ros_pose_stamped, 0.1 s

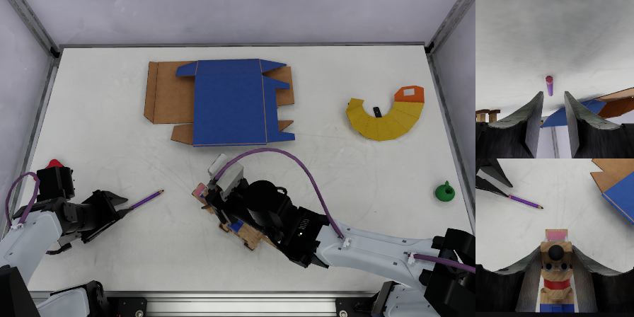R 234 62 144, 55 77 -32, 81 -59 -1, 32. L 237 283 28, 30 -23 -93, 84 53 14, 25. Camera -25 -3 869, 42 1 -91, 0 -100 -1
right_pose: {position: {x: 0.2341, y: 0.0620, z: 0.1441}, orientation: {x: -0.726, y: -0.368, z: -0.517, w: 0.266}}
right_gripper: {position: 0.0319}
left_pose: {position: {x: 0.2372, y: 0.2830, z: 0.0281}, orientation: {x: 0.486, y: 0.853, z: -0.026, w: 0.191}}
left_gripper: {position: 0.0246}

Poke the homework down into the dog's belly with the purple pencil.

right_gripper: {position: 0.0257}
left_pose: {position: {x: 0.2344, y: 0.2835, z: 0.0152}, orientation: {x: 0.498, y: 0.846, z: -0.030, w: 0.190}}
left_gripper: {position: 0.0237}
